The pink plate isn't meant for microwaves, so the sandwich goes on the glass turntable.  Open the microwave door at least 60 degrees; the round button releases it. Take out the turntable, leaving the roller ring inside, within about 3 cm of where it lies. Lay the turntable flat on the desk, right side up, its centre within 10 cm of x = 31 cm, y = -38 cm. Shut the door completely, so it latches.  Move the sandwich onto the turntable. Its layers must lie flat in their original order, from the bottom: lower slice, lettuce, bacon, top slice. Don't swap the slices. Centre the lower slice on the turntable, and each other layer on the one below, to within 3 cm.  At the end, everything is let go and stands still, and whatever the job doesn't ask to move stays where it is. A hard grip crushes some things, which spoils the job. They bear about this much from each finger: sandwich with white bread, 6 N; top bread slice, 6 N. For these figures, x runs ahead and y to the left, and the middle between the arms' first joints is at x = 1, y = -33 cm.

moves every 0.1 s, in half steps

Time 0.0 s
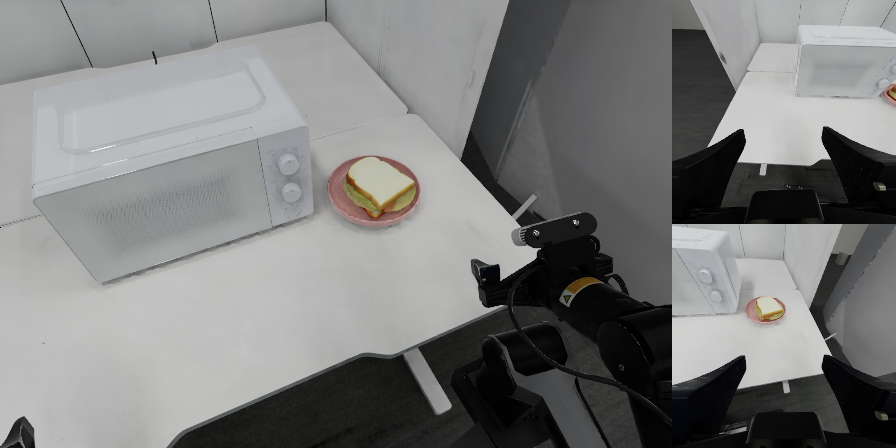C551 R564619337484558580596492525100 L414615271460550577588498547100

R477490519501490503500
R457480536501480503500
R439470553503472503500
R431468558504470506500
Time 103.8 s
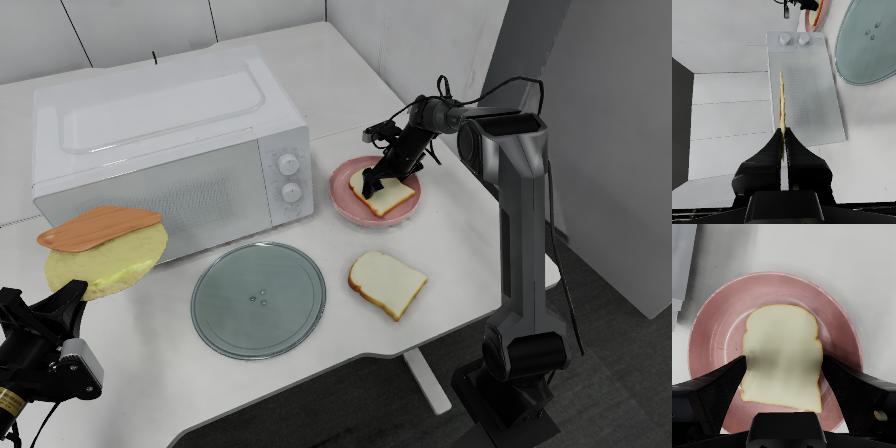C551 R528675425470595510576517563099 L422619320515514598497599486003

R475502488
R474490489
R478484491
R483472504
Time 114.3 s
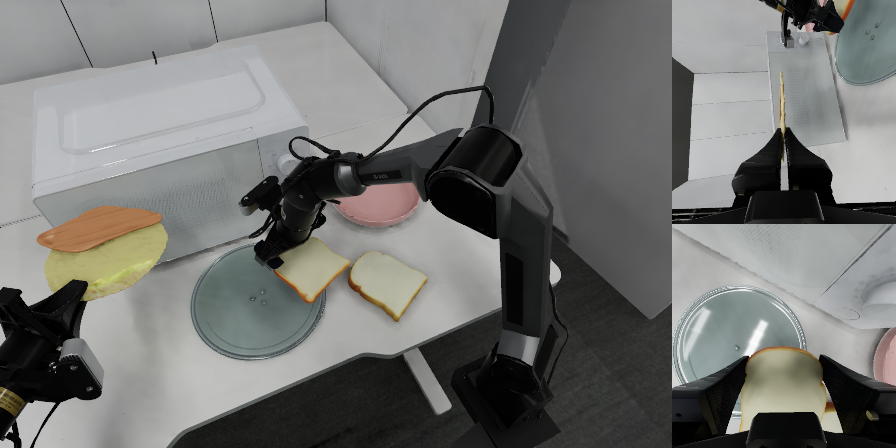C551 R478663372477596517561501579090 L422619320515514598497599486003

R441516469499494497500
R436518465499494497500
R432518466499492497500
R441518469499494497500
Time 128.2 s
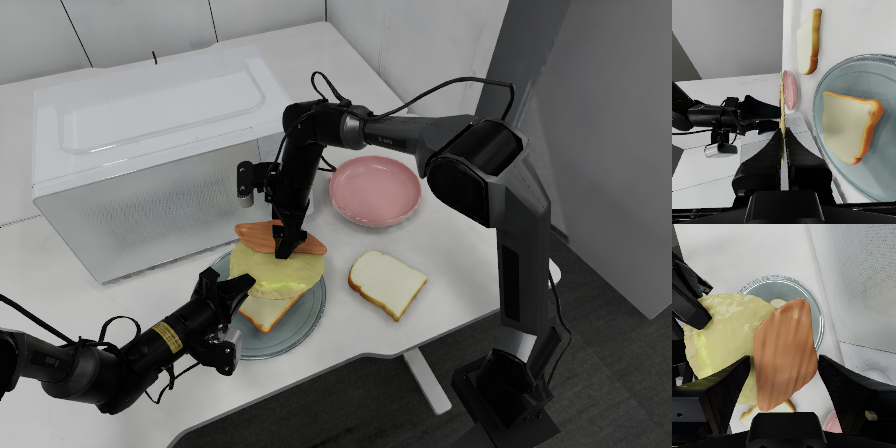C551 R475648367474595484484513598088 L469646339560522577482597486003

R500500500500500500495
R500500500500500500495
R500500500500500500495
R500500500500500500495
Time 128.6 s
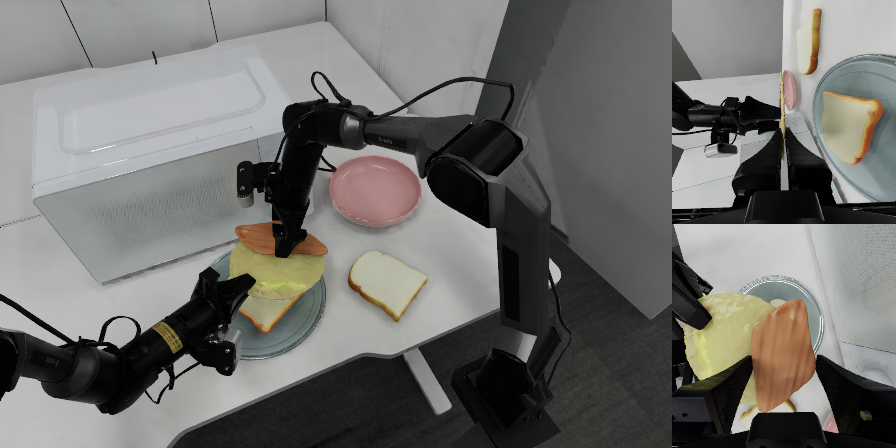C551 R475648367474595484484513598083 L469646339560522577482597486003

R500500500500500500495
R500500500500500500495
R500500500500500500507
hold
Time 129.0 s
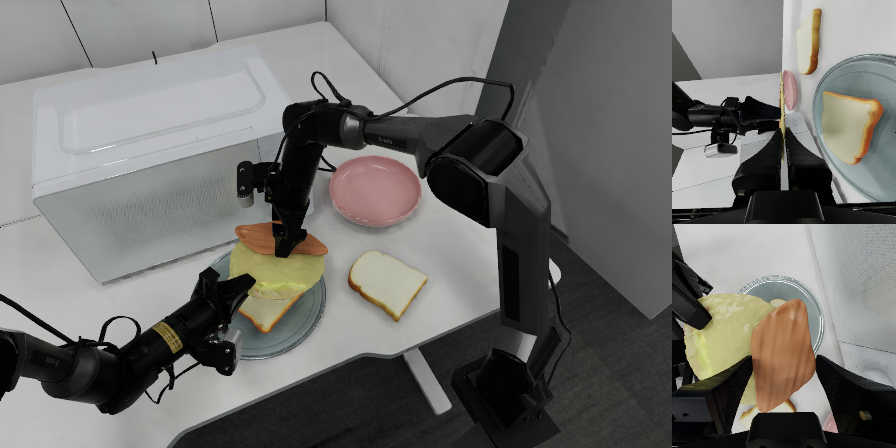C551 R475648367474595484484513598082 L469646339560522577482597486003

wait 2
R502496501
R502490501
R504486502
R504482502
R501482503
R501482503
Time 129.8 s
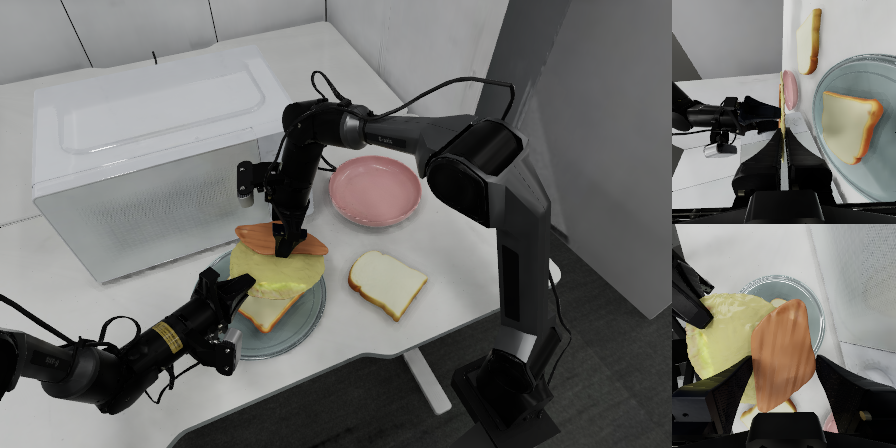C551 R475648366474595483484513598082 L469646339560522577482597486003

R500484504
R500484504
R500484504
R500486504
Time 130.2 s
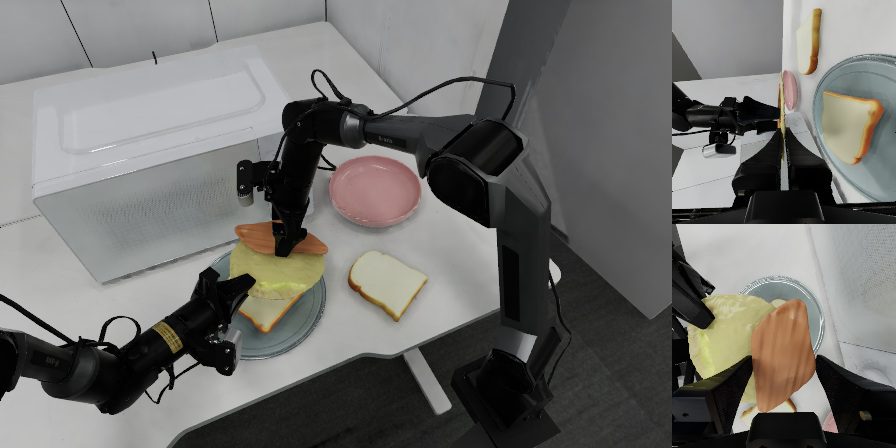C551 R475647366474595483484513598082 L469646339560522577482597486003

R501488503
R501492503
R501496503
hold
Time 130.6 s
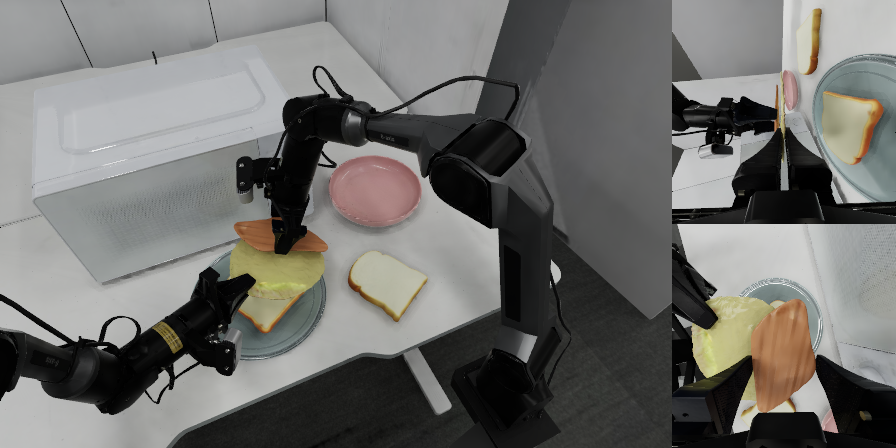C551 R475645367474595484484512598082 L469646339560522577482597486003

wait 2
L485512505494496500498
L470524509487494501498
L460534514482490501498
R500500500501502498500 L460542514480490502498
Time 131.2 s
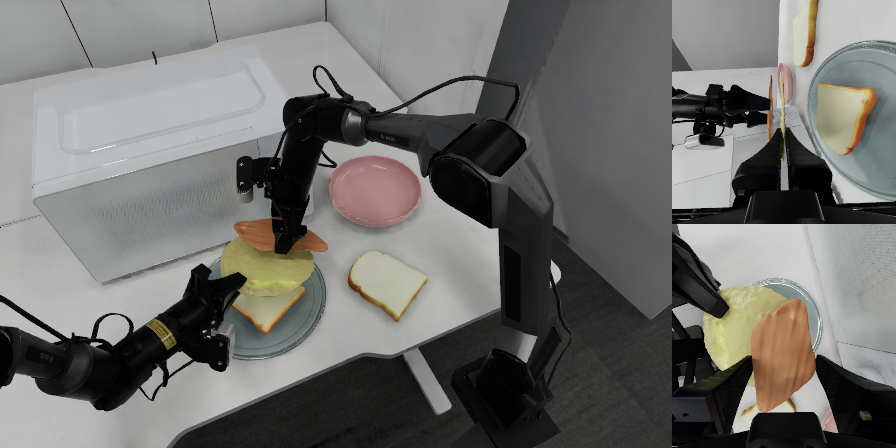C551 R475645367473595484484512598082 L465648341556525579482597482003

R504500502503516493500 L468544510480492502498
R508500501505528487500 L474546506481494503498
R510502502506534485500 L482546501483498504498
R509504499504532484500 L490544498488500504498
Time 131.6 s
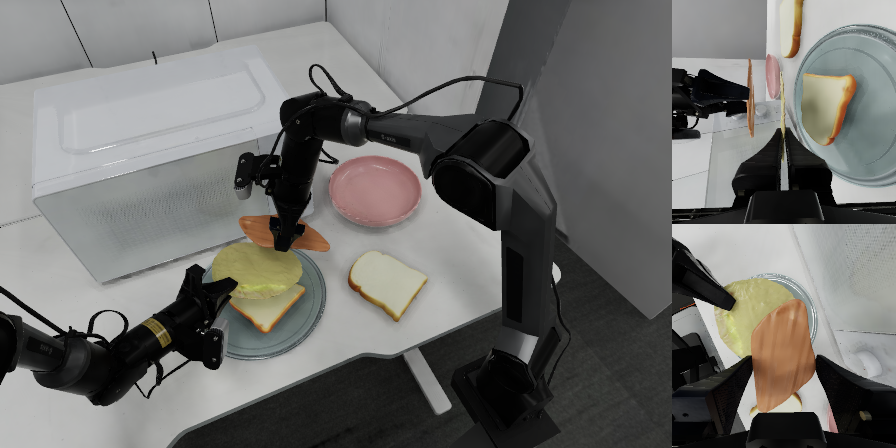C551 R477645368477597489497511599082 L460654342552534578481594472003

R506508496503526488500 L497536497490500503498
R507508494502522490500 L500530496492502503498
R505508493502518490500 L502524496
R505508493502516490500 L501524498
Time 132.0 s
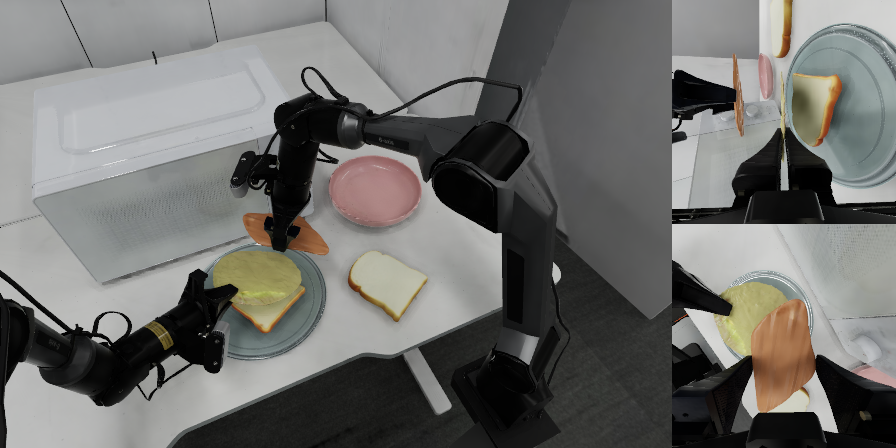C551 R478645369482598494514509599082 L459659342552538577480592467003

R507508494501514492500 L502522496497502503498
R506508496503512493500 L501518498
R508508497505520489500 L501508498
R510508496504530484500
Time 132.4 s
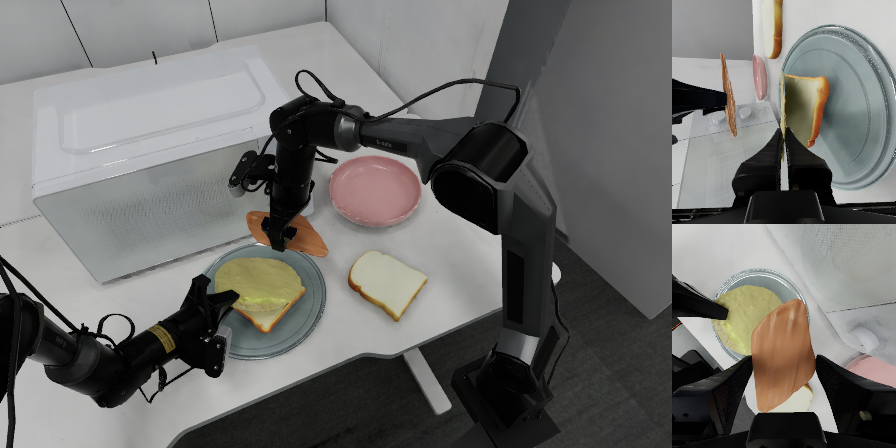C551 R478645369484599497522506597082 L459663342552540576478591466003

R509508493503524488500
R505506493501512492500
R500504496
R498504495
